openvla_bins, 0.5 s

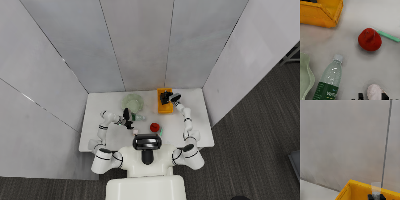R 150 -68 1459, -42 -55 72, 88 -42 20, 13. L -154 213 1323, 42 34 84, 21 87 -46, 37. Camera 1400, -1 -47 -88

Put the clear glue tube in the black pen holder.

129 132 134 128 128 128 0 128 128 128 128 128 128 156
